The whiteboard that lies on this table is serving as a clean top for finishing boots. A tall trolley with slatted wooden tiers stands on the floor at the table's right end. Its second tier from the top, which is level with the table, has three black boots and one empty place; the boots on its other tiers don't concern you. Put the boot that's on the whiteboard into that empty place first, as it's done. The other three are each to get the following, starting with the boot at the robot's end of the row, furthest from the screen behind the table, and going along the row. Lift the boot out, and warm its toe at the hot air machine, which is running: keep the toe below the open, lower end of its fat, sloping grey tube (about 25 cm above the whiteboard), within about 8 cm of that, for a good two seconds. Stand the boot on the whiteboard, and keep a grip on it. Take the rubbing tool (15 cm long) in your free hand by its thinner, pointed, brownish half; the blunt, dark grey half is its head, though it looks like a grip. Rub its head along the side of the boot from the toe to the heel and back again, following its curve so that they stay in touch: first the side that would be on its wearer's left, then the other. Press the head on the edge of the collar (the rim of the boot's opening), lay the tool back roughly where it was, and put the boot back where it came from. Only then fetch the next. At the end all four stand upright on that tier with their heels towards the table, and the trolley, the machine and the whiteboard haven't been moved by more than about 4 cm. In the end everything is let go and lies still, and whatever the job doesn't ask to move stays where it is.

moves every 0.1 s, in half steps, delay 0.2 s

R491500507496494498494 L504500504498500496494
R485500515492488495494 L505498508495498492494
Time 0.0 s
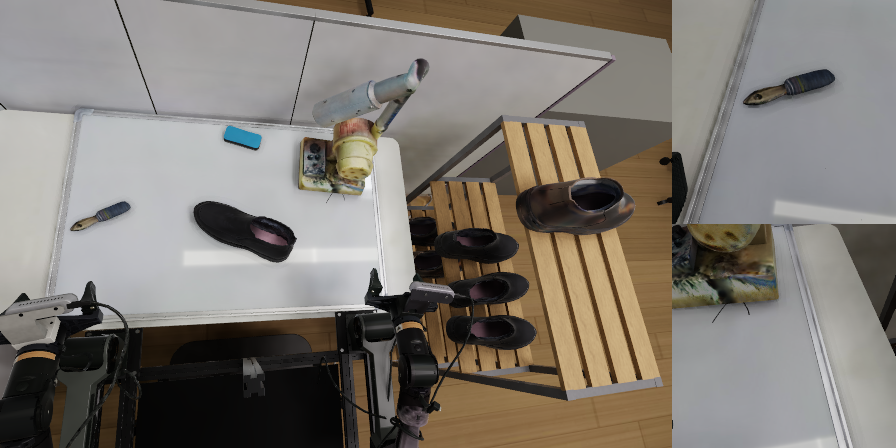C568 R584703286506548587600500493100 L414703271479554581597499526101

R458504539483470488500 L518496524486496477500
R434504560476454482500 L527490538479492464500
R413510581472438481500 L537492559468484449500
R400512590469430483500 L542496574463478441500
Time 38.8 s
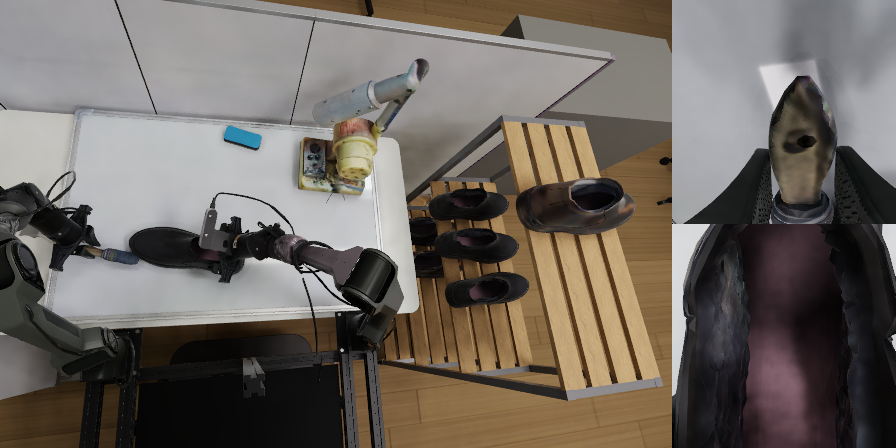C568 R479748302446584507507496600075 L404757301526594476515520597026

R504510496
R504510496
R504510496
R504510496 L507500493498492498490
R504510496 L513500487498486498490
R504510496 L526502476496474496490
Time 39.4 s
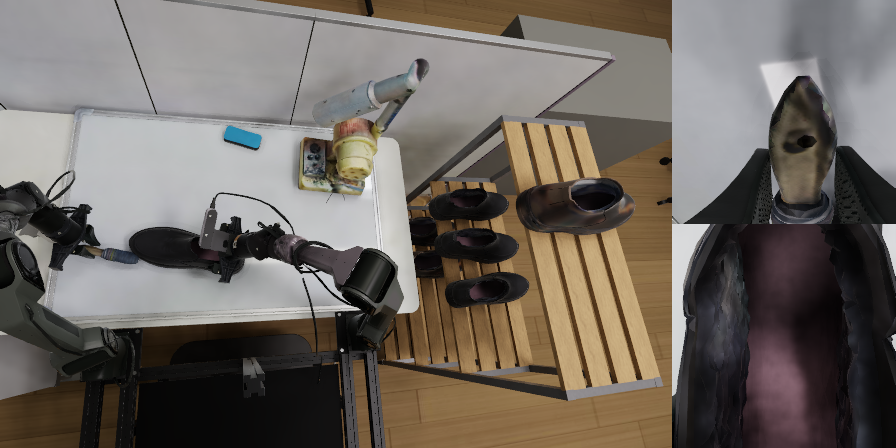C568 R479748302446584507507496600075 L404757301526593476514521597026

R504510496 L537502469497466492490
R502510496 L543504466501460490490
R502510496 L547504464503456490490
R502510496 L549504464505454494490
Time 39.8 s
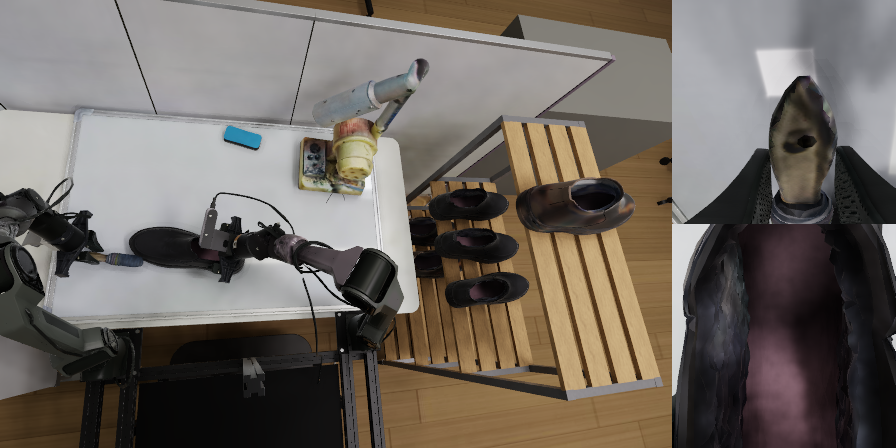C568 R479748302446584507508496600075 L408757296532592476504524597026

R503510494 L551504466505454494490
R503510494 L553504471504454496490
R503510494 L555502473506456499490
R503510494 L556502479506460501490
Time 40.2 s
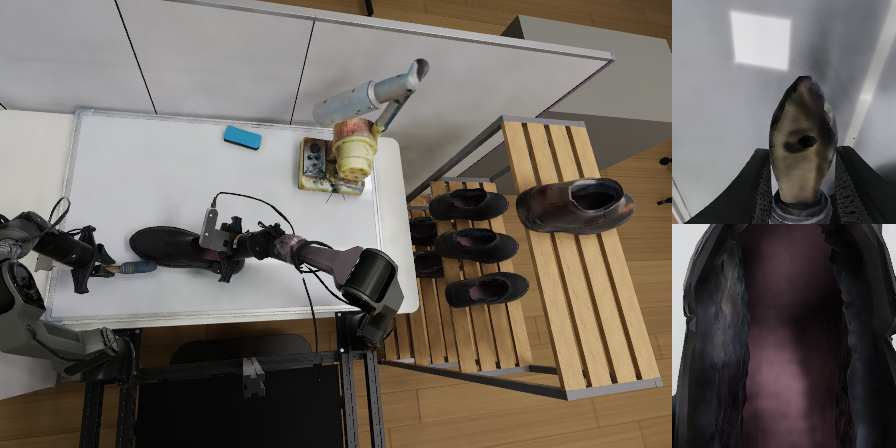C568 R479748303446584507509497600075 L417757288541590484484525595026

R503510494 L556500483504464502490
R503510494 L557500489504468502490
R503510494 L559500491504472500490
R503510494 L556500497504476500490
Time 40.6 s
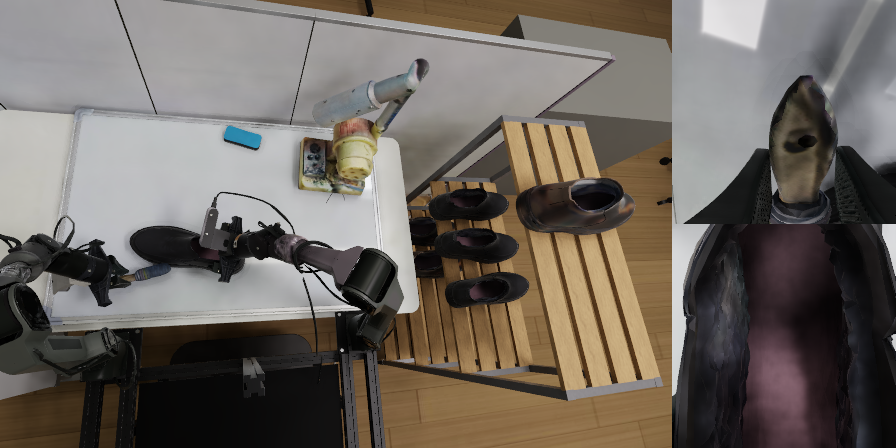C568 R479748303446584508509497600075 L427757283544589493465525590026

R501508494 L554500501502480498490
R501508492 L554502503502482498490
R503508492 L554502503502484498490
R501508492 L554502503504484498490
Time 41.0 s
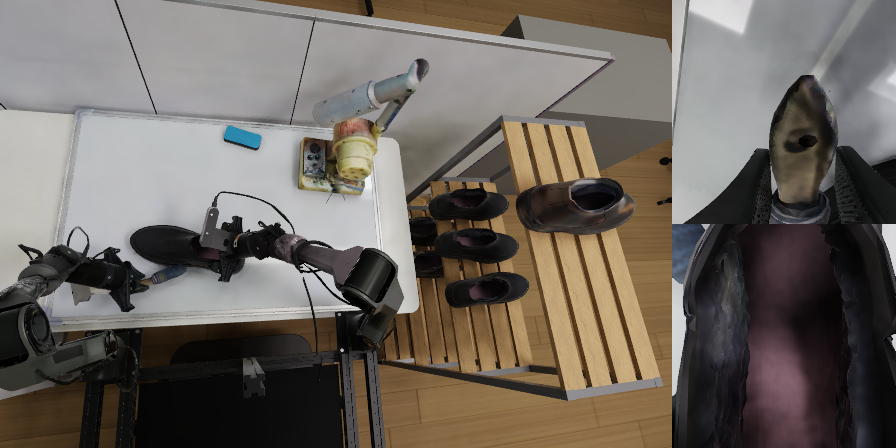C568 R479748303446584508510497599075 L437757281546589496457526586026

R501508490500494498490 L552500505504484498490
R501508490500494498490 L552500505504486498490
R501508490500494496490 L550500504502486496490
R503510490500494496490 L550502506502486496490
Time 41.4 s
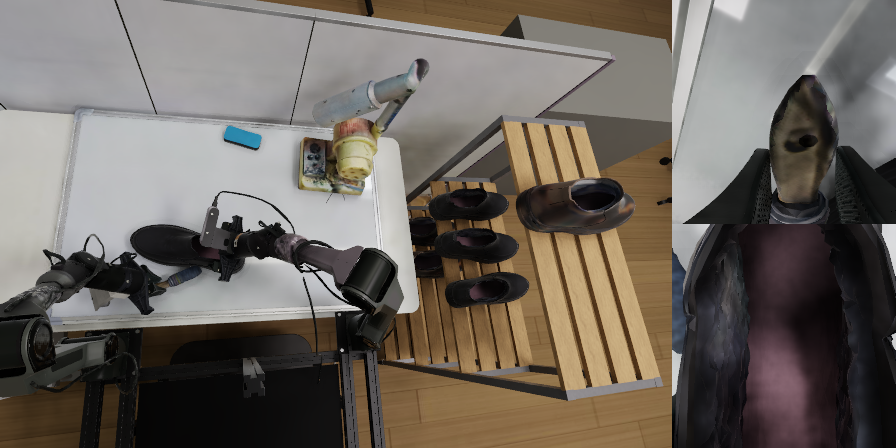C568 R479748303446584508510497599075 L447757279549587498453528584026

R503508488498496496490 L552502507504484498490
R501508488 L552502507504484500490
R501508488 L552502507504484500490
R501508488498496496490 L549500508504484500490
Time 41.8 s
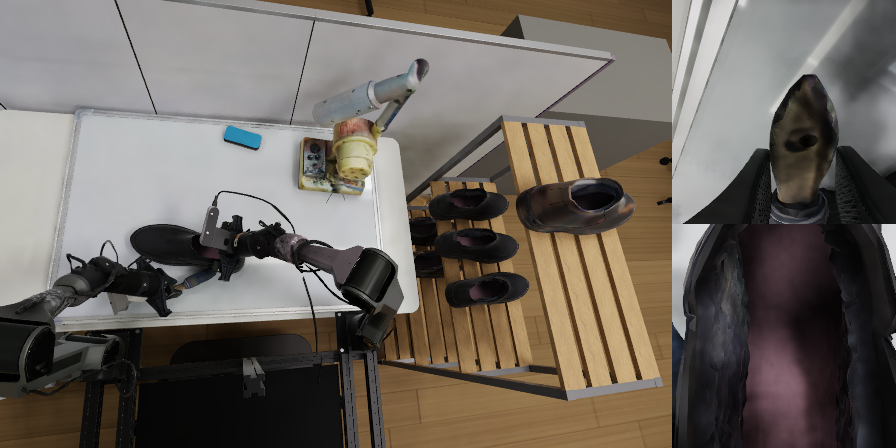C568 R479748304445583508510497599075 L457757278551586499451530582026

R501508486498496496490 L547502508504484500490
R501508486498496498490 L543502508504484500490
R501508486496496498490 L541502510504484500490
R501510486498494496490 L531502509504486500490
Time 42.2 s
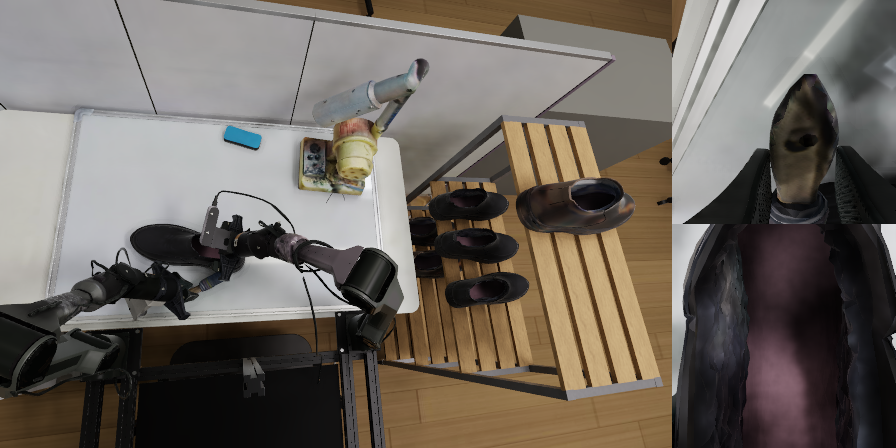C568 R479748304446583509510496599075 L467757277552585502448531579026

R503510486498496496490 L523504510504488502490
R503510486496496496490 L511504509504494502490
R503510486496496496490 L501504508504496504490
R501508486496496496490 L495504510504498504490
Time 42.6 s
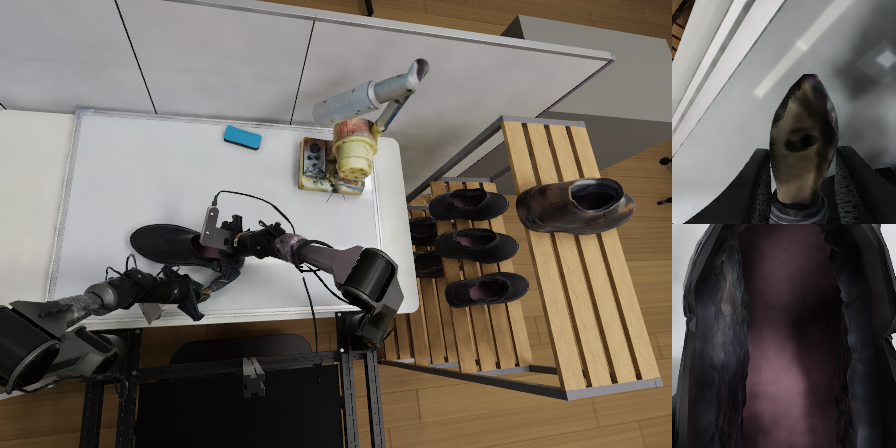C568 R479748304445583509510496599075 L473757276553584505443531576026

R503510486496496496490 L493504509504500504490
R503508486496496496490 L493504509504500504490
R501508486496496496490 L493504509504500504490
R503510486496496496490 L493504507
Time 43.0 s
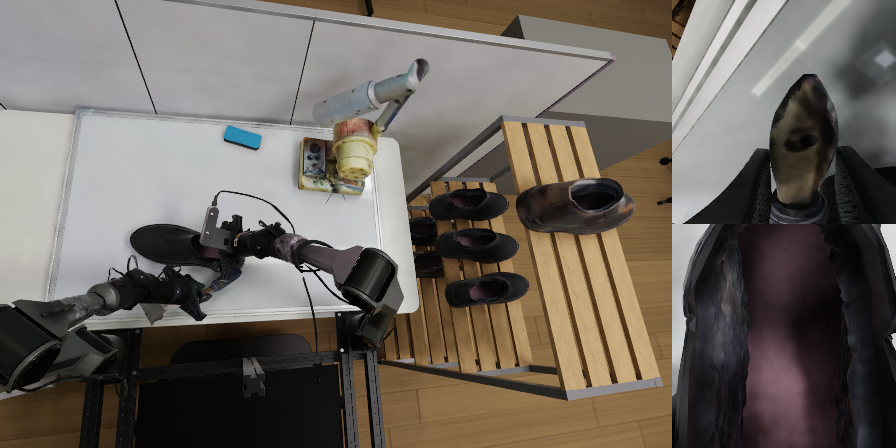C568 R479748304445583509510496599075 L474757276553584505443531576026

R501508486496496496490 L493504507
R501508486496496496490 L495504506
R501508486496496496490 L496502504
R503510484496496496490 L496502504
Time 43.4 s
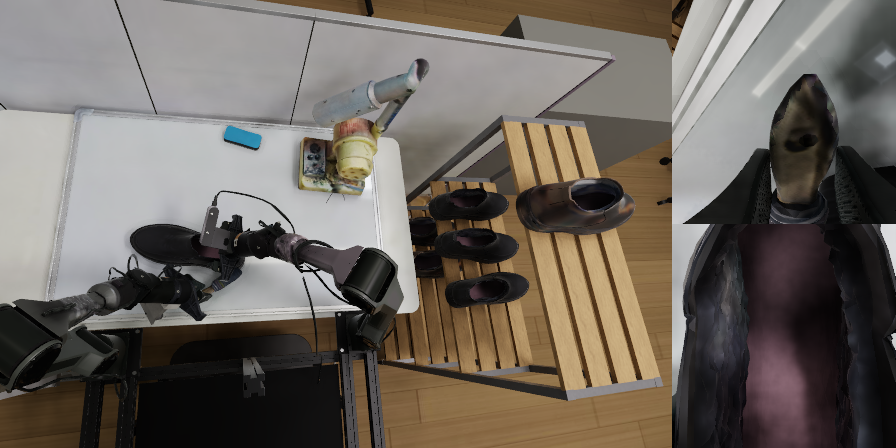C568 R479748304445583509510496599075 L474757276553585505443531576026

R503508486496496496490 L498502504
R503508486496496496490
R503508486496496496490 L486502497500496502490
R501508486496496496490 L476500494498494504490
R501510486496496496490 L462500497498496504490
R503508486496496496490 L452500500498498504490
R503508484496496496490 L444500503498500504490
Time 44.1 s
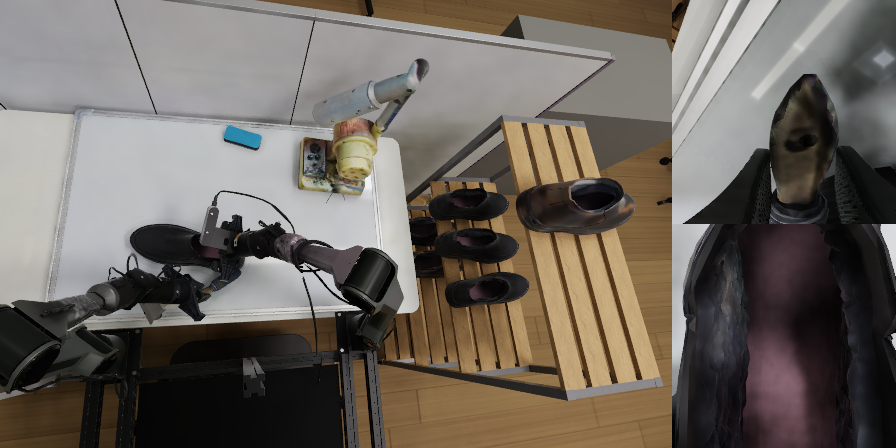C568 R479748304445583509510496599075 L473757277552585506444529577026

R503510484496496496490 L439500507498500504490
R503508486496496496490 L435500508498500504490
R503508486496496496490 L437496509500502502490
R505508486496496496490 L439496509500504502490
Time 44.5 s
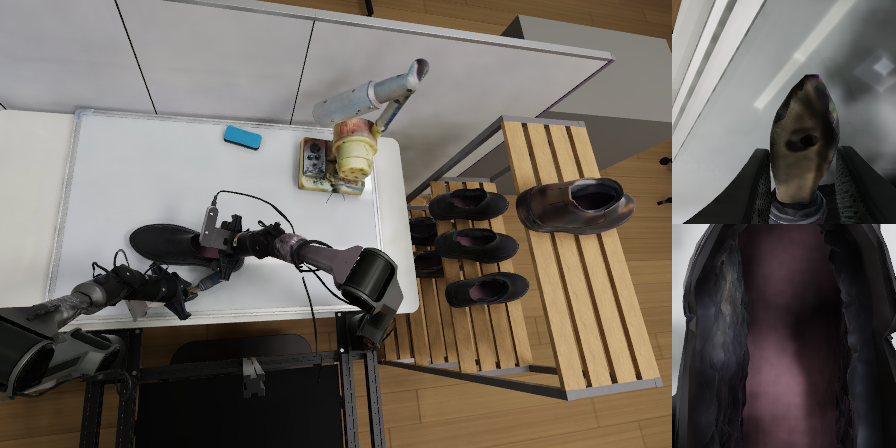C568 R479748304445583509510496599075 L464757277550587503445529579026

R505508484496496496490 L441494509502506502490
R505508484496496496490 L445492509502508502490
R505508484496496496490 L445492511502508502490
R505508484496496496490 L447492511502508502490
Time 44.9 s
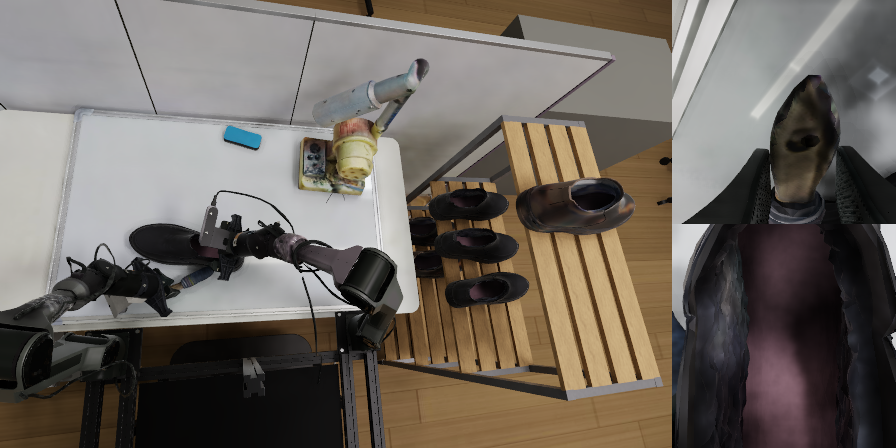C568 R479748304445583509510495599075 L453757279547588502446527579026

R505508484496496496490 L447492509502510504490
R505508484496496496490 L445494509502510504490
R507508485496496496490 L445494509500510504490
R507508485496496496490 L445496507500510502490
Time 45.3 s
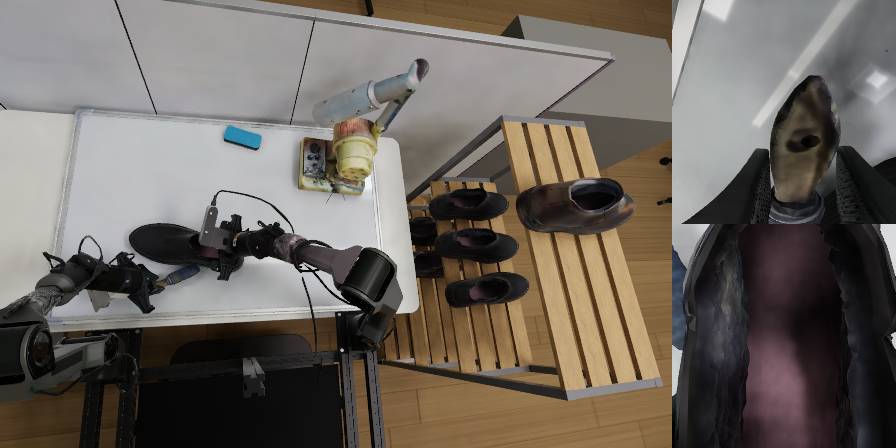C568 R478748304445583509510495599075 L444757281545589502448524582026

R505508484496496496490 L445496507500512502490
R505508484496496496490 L443496509500516502490
R505508486 L443498511500520500490
R505508488 L442498515500524500490
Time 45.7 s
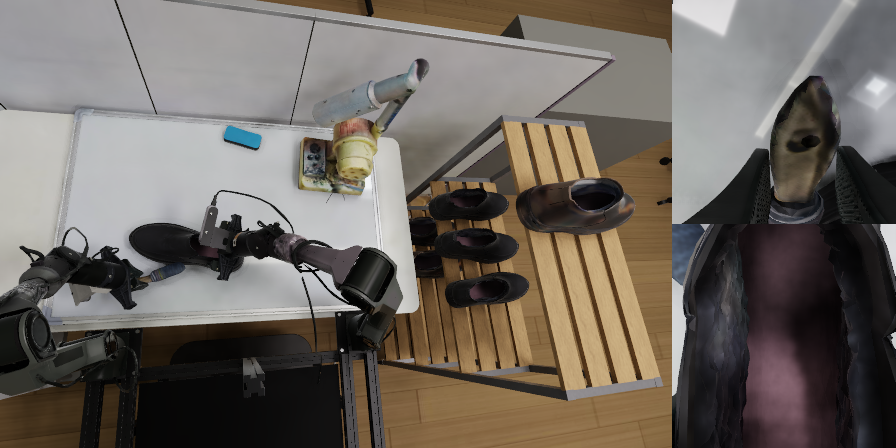C568 R478748304445583510510495599075 L434757283542591500452522585027

R505508488498496498490 L442498517500528498490
R505506486498494498490 L444496523498532500490
R505506486498494498490 L443496527498536500490
R505508488498494496490 L445494531496540502490
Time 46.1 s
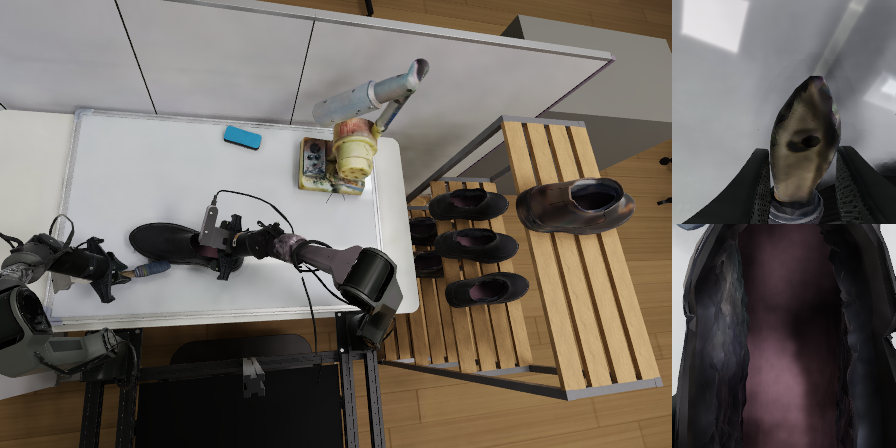C568 R478748304445583510511496599075 L424757287541591495462521590027

R507506489498494496490 L447494533496542502490
R507506489498494496490 L453492536496542504490
R507506489498494496490 L456490538497542506490
R505506488498494496490 L463490537497540506490
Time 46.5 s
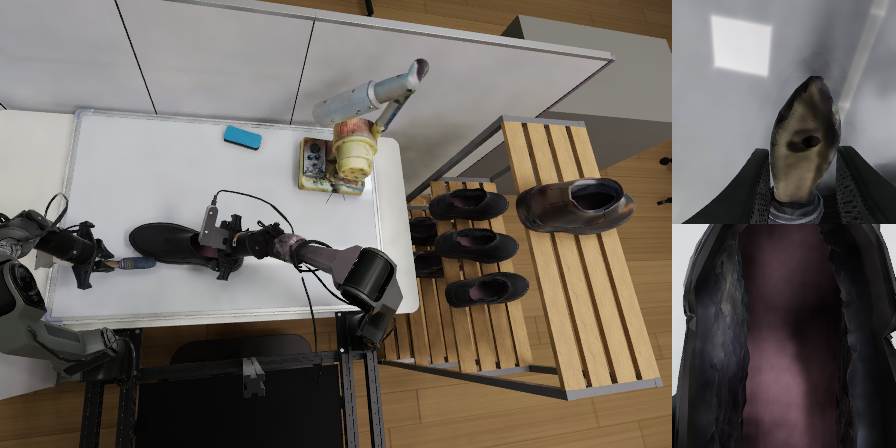C568 R478748304445583510511496599075 L415758293537592487479521595027

R505506488498494498490 L469490535499540506490
R505506488498494498490 L477490528498536504490
R505506488498494496490 L486492523498530502490
R507506491 L491492511498518500490
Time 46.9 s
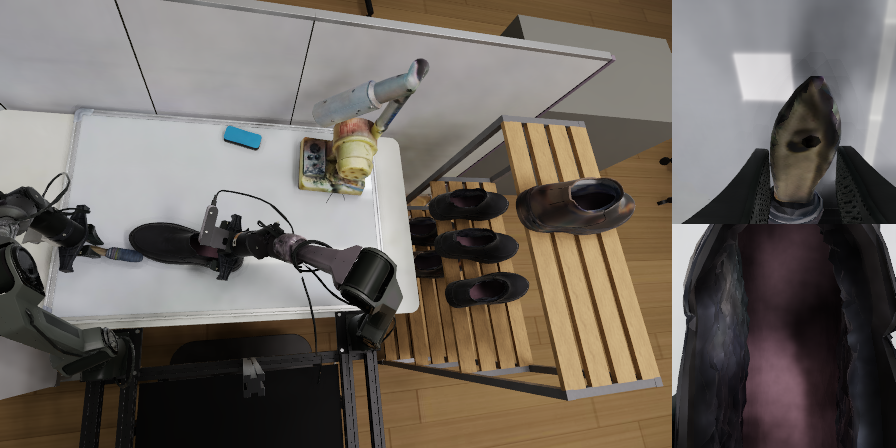C568 R478748304445583510511496599075 L406757301529594481498520598027

R507506491 L494492501498510496490
R507506491 L484490503503502494490
R507506491 L473486508507500495490
R507506493 L464476525520498498490
